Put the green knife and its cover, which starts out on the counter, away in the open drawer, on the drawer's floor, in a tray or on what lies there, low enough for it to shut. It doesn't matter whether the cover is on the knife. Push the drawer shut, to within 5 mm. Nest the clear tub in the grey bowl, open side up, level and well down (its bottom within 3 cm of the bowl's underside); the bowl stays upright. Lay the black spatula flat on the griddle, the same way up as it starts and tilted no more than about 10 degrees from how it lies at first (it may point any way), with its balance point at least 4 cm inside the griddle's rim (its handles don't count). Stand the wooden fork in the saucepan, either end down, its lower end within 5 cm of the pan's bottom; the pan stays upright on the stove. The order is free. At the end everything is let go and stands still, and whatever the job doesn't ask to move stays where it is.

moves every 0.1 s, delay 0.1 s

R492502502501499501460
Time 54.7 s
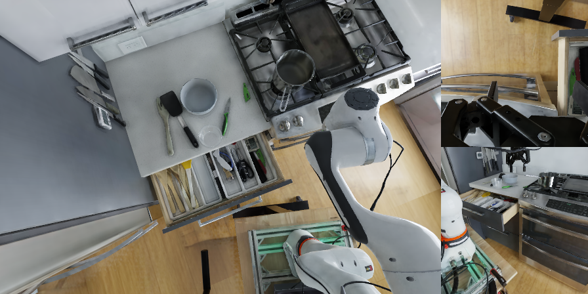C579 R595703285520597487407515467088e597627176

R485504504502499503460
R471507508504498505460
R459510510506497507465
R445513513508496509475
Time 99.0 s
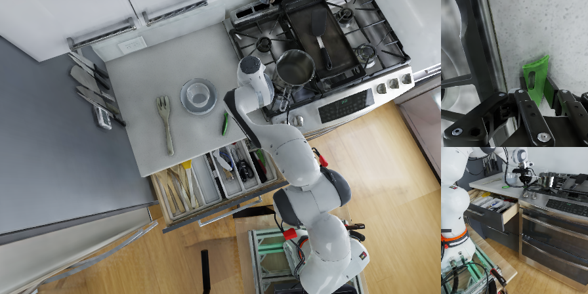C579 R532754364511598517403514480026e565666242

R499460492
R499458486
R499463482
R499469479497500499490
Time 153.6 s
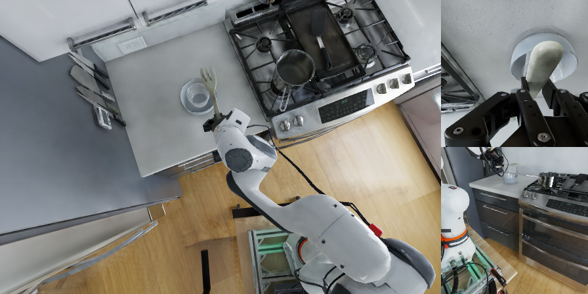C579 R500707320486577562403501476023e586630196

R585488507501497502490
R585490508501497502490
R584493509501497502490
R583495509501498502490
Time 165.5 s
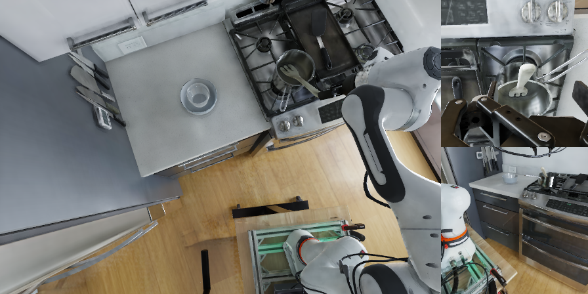C579 R597685333490595529405500468088e602629195

done
